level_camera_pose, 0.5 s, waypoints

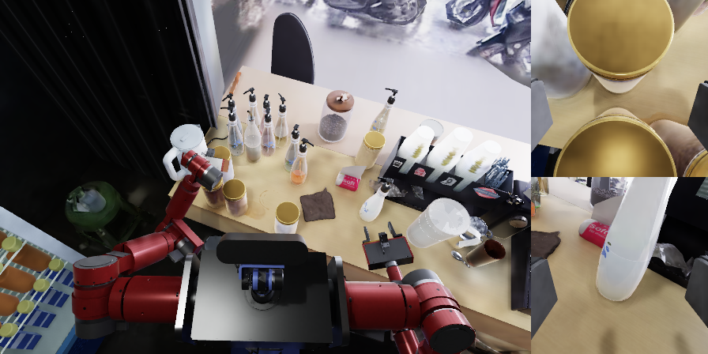R 418 1108 431, -4 26 96, 96 -25 11, 78. L -202 1024 664, 10 86 49, 98 0 -19, 78. Camera 1232, 0 86 51, 100 0 0
R604777358496526596596475511078 L450756416510586549598500481078

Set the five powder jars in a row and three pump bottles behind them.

R571745373460483590591488539078
